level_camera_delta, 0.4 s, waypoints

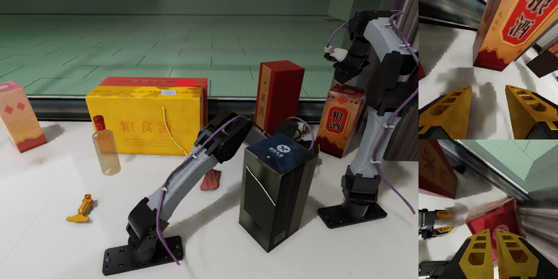R 482 327 902, 6 90 44, 86 -27 43, 5. L 384 564 819, 82 32 48, 58 -47 -67, 51. Camera 619, 0 54 84, 100 0 0

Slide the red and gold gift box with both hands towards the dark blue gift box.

R502505497501500500499 L500500500500500500499
